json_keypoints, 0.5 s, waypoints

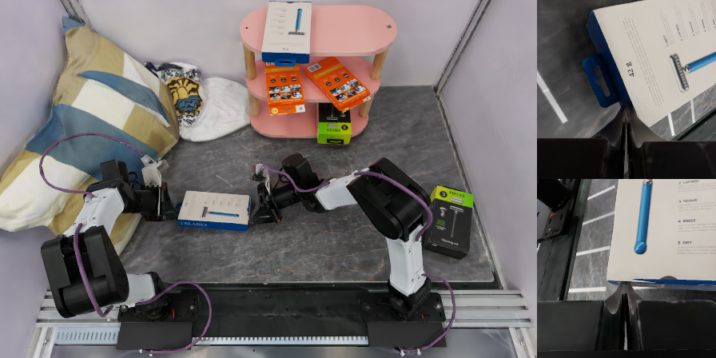R 219 73 55, -24 93 -28, 87 8 -48, 0. L 233 277 69, 37 -54 -76, -25 -84 48, 0. Camera -175 -3 944, 51 3 -86, 0 -100 -3
{"right": {"points": [247.5, -38.0, 89.3, 209.9, 72.6, 60.2, 227.4, 74.2, 50.6]}, "left": {"points": [188.2, 342.1, 159.9, 230.3, 269.0, 74.0, 235.4, 285.8, 64.4]}}

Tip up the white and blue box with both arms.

{"right": {"points": [252.5, -122.4, 131.3, 257.3, -3.1, 115.5, 267.1, -7.4, 98.6]}, "left": {"points": [264.1, 272.9, 193.9, 268.7, 179.1, 118.7, 263.6, 192.3, 104.5]}}
